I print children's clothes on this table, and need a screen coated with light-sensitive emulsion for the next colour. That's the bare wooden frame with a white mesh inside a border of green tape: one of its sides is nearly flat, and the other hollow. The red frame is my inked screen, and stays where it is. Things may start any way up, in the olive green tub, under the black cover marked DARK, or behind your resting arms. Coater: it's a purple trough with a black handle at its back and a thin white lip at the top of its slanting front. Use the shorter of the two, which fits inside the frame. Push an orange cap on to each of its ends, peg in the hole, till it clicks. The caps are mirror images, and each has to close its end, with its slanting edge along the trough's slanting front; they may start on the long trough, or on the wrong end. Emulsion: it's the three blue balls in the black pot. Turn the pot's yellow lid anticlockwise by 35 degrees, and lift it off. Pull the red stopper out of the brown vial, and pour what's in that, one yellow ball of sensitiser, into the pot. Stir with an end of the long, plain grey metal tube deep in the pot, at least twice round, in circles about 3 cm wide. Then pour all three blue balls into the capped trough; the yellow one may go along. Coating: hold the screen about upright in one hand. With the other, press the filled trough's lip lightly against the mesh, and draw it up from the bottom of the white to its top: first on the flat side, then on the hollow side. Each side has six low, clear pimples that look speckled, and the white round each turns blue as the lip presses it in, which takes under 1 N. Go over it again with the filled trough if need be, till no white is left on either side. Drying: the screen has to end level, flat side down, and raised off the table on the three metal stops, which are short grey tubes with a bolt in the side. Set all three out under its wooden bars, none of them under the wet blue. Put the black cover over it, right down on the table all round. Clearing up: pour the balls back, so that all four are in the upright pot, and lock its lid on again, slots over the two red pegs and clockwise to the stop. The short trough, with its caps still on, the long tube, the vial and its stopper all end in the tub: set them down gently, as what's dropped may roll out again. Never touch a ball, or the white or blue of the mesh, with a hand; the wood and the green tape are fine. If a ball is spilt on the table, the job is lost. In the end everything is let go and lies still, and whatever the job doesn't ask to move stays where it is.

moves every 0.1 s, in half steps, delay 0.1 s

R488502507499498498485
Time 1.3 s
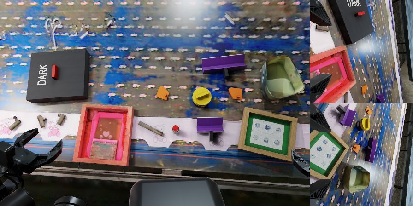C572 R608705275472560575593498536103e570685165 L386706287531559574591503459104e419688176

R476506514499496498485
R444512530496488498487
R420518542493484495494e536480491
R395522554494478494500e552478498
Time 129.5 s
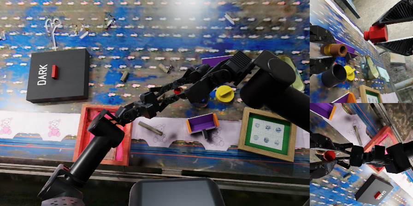C572 R503692318442581509449456574024e606648257 L509722332585527546526554420028e409694232

R570514517558502485490 L541510518522534529490
R577530513558498480490e554496418 L543508519522536529490
R578536510557492479490e547498417 L543508519522536529490
R576536511555486480490 L543504522522534529490
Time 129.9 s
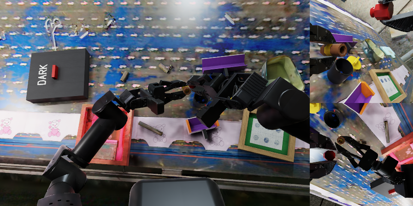C572 R518693325452576545442435549024e617645243 L517727334587541529493567426028e413689248

R583538512553484476490 L543506519522534529490
R583542512548478472490 L543506519523536528490
R583542512546474471490 L543508519523536531490
R590542520544472468490 L544508521523534531490
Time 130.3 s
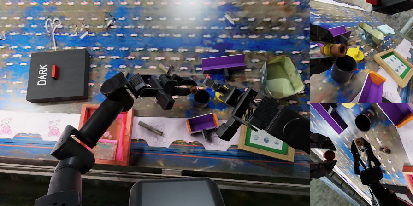C572 R533697329456559567426433510024e624641229 L524731337582556514461572443028e422682263

R593544518540470465490 L546504520522536529490
R593542520532466463490 L541504518521532527490
R593544520528464461490 L536500518519528524490
R592534527524462458490 L528498512512520516490
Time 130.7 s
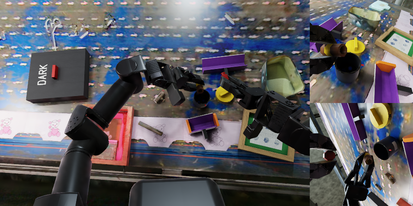C572 R550704334451550572414457471024e626637223 L532734339571570505435568465028e436671276

R593536525521462456490 L519496510509512511490
R592528532515464454490 L510498506506506506490
R589530529510464453490 L505498501
R586522533504464451490
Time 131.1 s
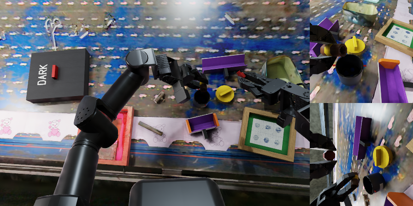C572 R569711338448557564419492442024e626637224 L535734341566575504428565474028e444665281

R587524530500466449490
R583520535498470448490e485522541 Le500488507
R583524531492474447490e481524548 Le498486508
R579528528486478448490 L490502503
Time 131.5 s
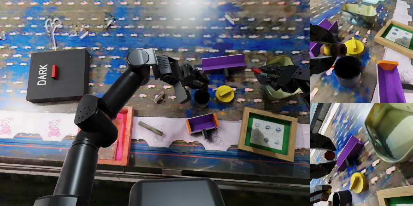C572 R588716344461576551439520423024e623639232 L536734340567574503429565474028e444664281

R581530527484480445490 L495500503
R577526529484486445490
R575528526481490444490
R559534521484492456490
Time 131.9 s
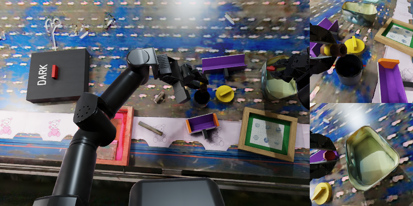C572 R606722349490592537461531413024e618641243 L535734341566575503428565474028e444663281

R545538518485496467490
R529536506491498480490e476490539
R508528502495498491490e486484524
R510510501499500494490
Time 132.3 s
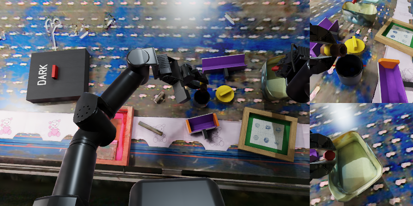C572 R613729352508595530470531410024e612641253 L535734341566575503428565474028e444663282

R504502502 Le502490503
Le502490503
L495502503
R499504498
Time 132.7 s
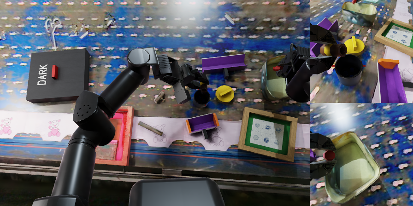C572 R614729352510595530470532410024e612640254 L535734341566575503428565474028e443662282

R499504498
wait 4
L500504500
L498508501
L500512500504502502490
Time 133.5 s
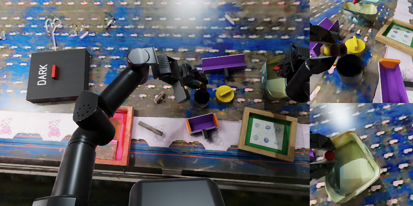C572 R614729352510595530471531410024e612640254 L535735341566575504428565474028e443662282

L500512500511502503490
L502508499522502501490
L497508495530500499490
L497504490534500499490
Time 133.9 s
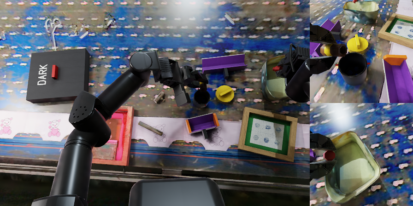C572 R614729352510595530471531410024e612640254 L535736343565575513427566483028e438664281

L497502488537502497490
L499500487537502497490
L496502486538500499490
L499500482537500497490
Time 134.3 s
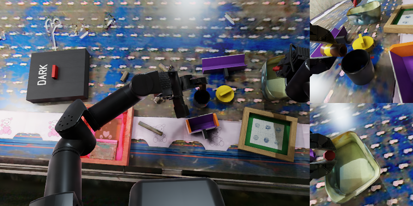C572 R614729352510595530471531410024e612640254 L535735343566567534428569503028e425671275

L499502478536502498490
L499502478536502498490
L500498479537500497490
L500500479536500498490
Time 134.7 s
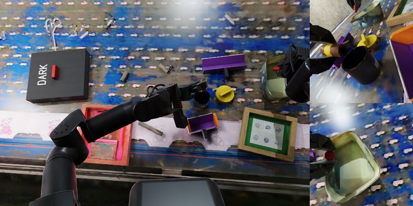C572 R614730352510595530471531410024e612640254 L534733342567553552429566524028e419677268

L501500478536500498490
L501498481536500498490
L500502479536500498490
L497502483531500498490
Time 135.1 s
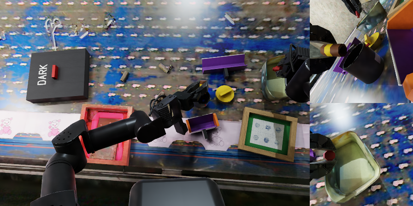C572 R614730352510595530471531410023e612640254 L535730340568535565430558542028e417682262

L498506485527500498490
L503502489518500499490
L504506491509500499490
L502500496
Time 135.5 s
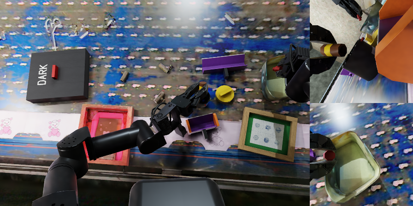C572 R614730352510595530471531410023e612640254 L534730338568523570430550552028e418685259

hold
hold
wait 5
R500498496496496500490
R499496491491492501490
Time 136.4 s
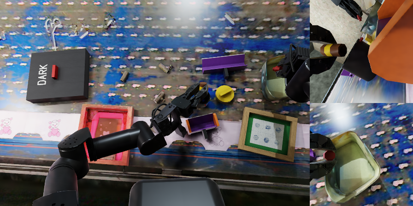C572 R614730352510595529471531409023e612640254 L534731338568522570430549552028e418685258

R500486484485482502490
R498480476479474503490e501464509
R504478470474470503490e495460515
R510474469473468502490
